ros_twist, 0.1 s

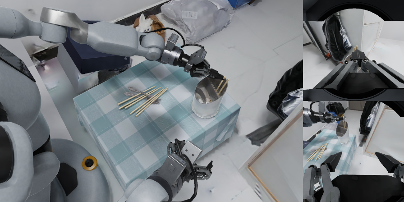R 414 -341 259, 78 19 -60, 24 -97 1, 98. L 697 -165 209, 49 -85 -17, -86 -50 1, 3. Camera 128 -492 1042, 30 41 -86, 81 -59 0

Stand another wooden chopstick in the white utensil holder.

right_twist: {linear: {x: 0.000, y: 0.000, z: 0.000}, angular: {x: 0.00, y: 0.00, z: 0.00}}
right_gripper: {position: 0.098}
left_twist: {linear: {x: -0.001, y: 0.008, z: -0.008}, angular: {x: 0.00, y: 0.00, z: 0.00}}
left_gripper: {position: 0.000}
